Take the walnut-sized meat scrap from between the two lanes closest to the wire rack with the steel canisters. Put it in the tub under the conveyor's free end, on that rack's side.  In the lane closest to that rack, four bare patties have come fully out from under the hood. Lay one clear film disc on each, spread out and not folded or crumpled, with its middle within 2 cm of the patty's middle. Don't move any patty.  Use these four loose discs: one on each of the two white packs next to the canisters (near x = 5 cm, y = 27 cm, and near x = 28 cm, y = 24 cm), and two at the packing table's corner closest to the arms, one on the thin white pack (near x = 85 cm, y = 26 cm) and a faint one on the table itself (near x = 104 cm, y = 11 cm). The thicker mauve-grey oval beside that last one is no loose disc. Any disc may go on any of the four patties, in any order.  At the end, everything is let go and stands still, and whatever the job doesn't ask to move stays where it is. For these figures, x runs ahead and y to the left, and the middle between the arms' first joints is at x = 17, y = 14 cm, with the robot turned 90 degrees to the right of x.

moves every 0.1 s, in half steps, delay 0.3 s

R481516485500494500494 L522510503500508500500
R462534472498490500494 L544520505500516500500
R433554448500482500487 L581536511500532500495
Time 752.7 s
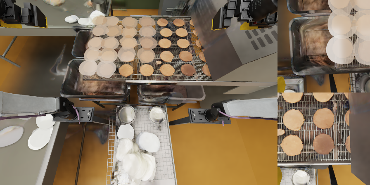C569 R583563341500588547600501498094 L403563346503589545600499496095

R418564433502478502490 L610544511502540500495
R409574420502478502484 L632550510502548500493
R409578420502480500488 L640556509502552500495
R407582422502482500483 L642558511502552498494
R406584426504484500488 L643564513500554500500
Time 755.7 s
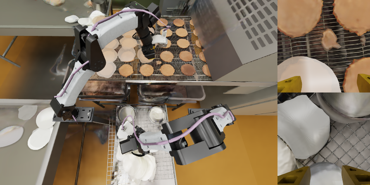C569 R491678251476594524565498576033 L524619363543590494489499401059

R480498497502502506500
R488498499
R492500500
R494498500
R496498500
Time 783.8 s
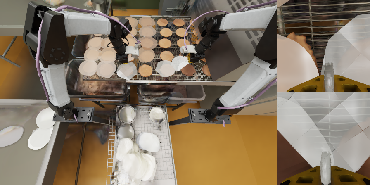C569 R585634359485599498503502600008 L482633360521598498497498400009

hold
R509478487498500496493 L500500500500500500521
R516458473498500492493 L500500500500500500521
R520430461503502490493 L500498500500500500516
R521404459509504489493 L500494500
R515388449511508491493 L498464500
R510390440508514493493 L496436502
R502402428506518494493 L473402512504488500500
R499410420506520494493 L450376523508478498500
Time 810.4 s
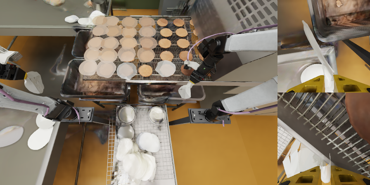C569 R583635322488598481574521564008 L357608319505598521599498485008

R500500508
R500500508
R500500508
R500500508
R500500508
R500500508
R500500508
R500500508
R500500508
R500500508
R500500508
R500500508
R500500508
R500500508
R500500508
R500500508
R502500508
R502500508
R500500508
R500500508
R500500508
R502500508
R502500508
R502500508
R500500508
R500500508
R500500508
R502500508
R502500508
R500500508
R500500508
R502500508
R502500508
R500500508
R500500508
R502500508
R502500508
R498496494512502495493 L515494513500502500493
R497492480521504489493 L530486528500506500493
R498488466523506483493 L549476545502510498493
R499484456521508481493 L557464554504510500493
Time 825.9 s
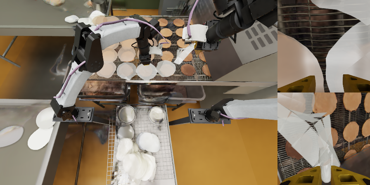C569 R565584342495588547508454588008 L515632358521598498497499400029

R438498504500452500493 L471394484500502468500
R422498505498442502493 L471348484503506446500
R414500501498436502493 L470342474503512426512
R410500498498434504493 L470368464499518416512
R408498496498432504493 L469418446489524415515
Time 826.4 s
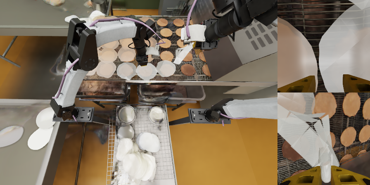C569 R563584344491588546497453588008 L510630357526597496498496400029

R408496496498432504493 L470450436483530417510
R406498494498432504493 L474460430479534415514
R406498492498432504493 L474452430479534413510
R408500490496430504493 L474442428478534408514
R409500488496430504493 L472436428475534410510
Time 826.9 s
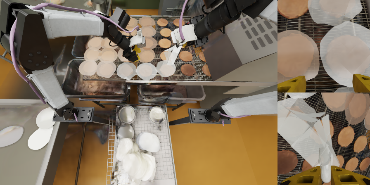C569 R549583346476589539466455582008 L502614355571570495492501400052

R411500486496430504493 L469440426467534418513
R409500484496430504493 L465452426458536431508
R411500484496432506493 L468492432444534468500
R413502485496434506493 L475534448425526507500
R437502482498450506493 L488524469441516516500
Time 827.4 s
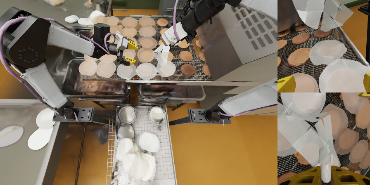C569 R535583348464590526438456565008 L498604350598512484481525405074

R457502481498466506493 L495504486467508510500
R473500480498480506493 L497500492484504505500
R475500482496486506493 L498502494490502503500
R477504483496488504493 L498502496494502502500
R479504483496490504493
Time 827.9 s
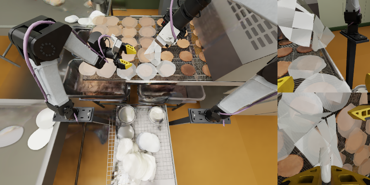C569 R526582349458590515422456545008 L495605343596500471471501404076

R483504485496492504493
R491504491496496502493
R494504496
R498504498
hold
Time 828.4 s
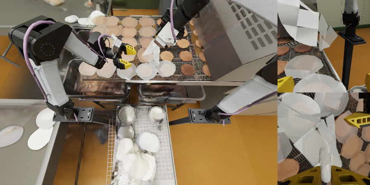C569 R523582347456589512421455542008 L495605343595500470470498405076

hold
hold
hold
hold
hold
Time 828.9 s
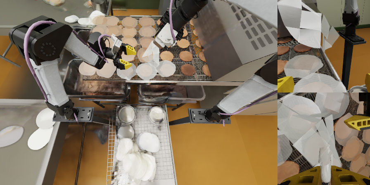C569 R523583346456589510421456542008 L495605342595500470470498405076

hold
hold
hold
hold
hold
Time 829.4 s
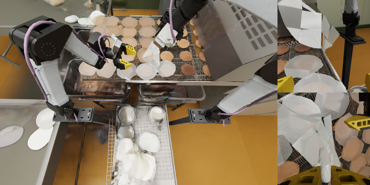C569 R523583346456589510421456542008 L495605343595500470470498405076

hold
hold
hold
hold
hold
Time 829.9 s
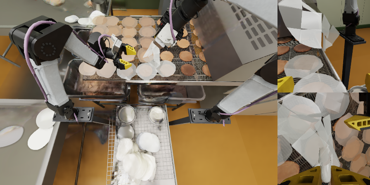C569 R523583346456589510421456542008 L495605343595500470470498405076

hold
hold
hold
hold
hold
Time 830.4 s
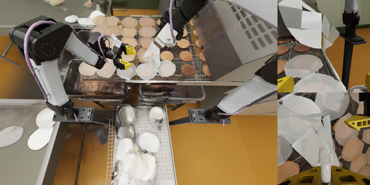C569 R523583346456589510421456542008 L495605343595500470470498405076

hold
hold
hold
hold
hold
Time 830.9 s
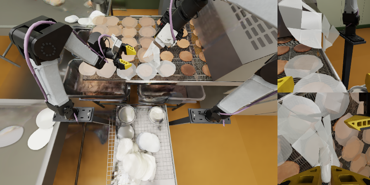C569 R523583346456589510421456542008 L495605343595500470470498405076

hold
hold
hold
hold
hold
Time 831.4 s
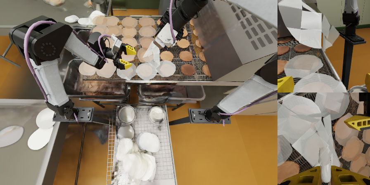C569 R523583346456589510421456542008 L495605343595500470470498405076

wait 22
L523500491
L545500485498502498500
L565500478498502496492
L582500475496504494492
L587490483496502494491
L587488487494500494495
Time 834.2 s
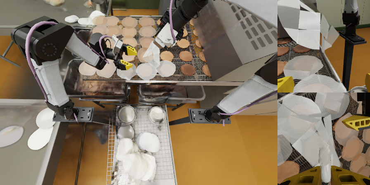C569 R523583346456589510421456542008 L497606341595499469469499405074

L583486487497498492493
L583486487497498492495
L558486496496498496500
L536484502
L520484507498498496460
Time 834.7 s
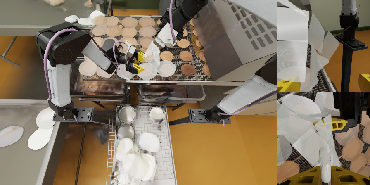C569 R523583346456589510421456542008 L512608335594496465465499406061

L516486507498498498460
L516486505498498498462
L510488503500498498480
L508490500500500498492
L506494498500502500492
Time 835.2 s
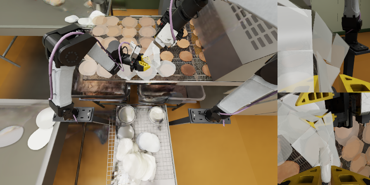C569 R523583346456589510421456542008 L517607335594494466466499406015

L504494498500500500492
hold
L500496498
L498496500
hold
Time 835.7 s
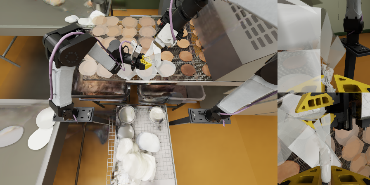C569 R523583346456589511421456542008 L518606335594494467467498406009

hold
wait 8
R495494490
R489490477
R484486469
R484484467
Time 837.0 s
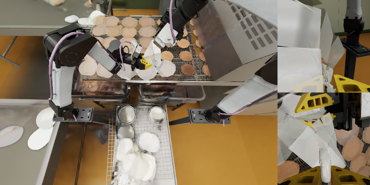C569 R523583346456589510421456542008 L518606335594494467467498406009

R486486469
R488488471
R488488471498506500493
R488486473500506500493
R493490482500506500493
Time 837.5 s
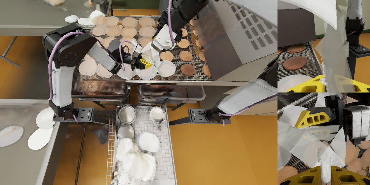C569 R519580340455589510420455540008 L518606335594494467467498406009

R498496492500506498493
R502500500498506498493
hold
hold
R500502504
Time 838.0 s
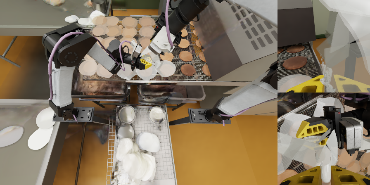C569 R517578335456589510420455540008 L518606335594494467467498406009

hold
R500504502
R500506502
R498506502
R498506502
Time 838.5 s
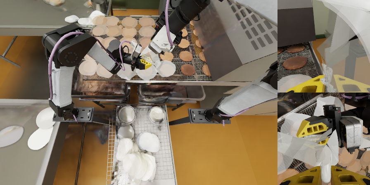C569 R517577335456589511421455542008 L518606335594494467467498406009

R498506502
R500506502
R500498502
R498490500
R498482502
R498480502
R496486502
R496494502
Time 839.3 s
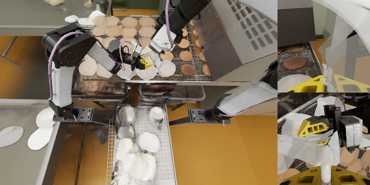C569 R518576335456589510420456542008 L518606335594494467467498406009

R496496502 L500504498
R496496502 L500504498
R496496502 L500504500
R496498500
R498498500
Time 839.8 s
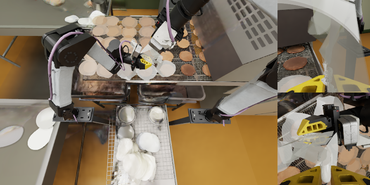C569 R518575335457590511420457542008 L518605335594494467467499406009

L500504500
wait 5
R496498500502496506493 L496498496500504500493
R494496502501494510493 L491492491502506498493
R492498498499490514493 L485490487504508498493
R493502492499486518493 L481492483504512500493
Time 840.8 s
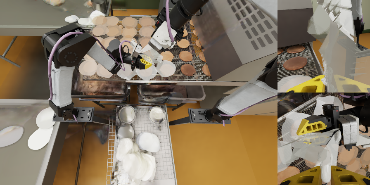C569 R517574336457589511421456542008 L518605335594494467467499406009

R493498488499482522493 L477490483506514500493
R497492486500482526493 L475486482508516498493
R495486486502480528493 L471484480510518499493
R493488484502480528493 L469484478508518500493
R491492483500478530493 L470486474508520500493
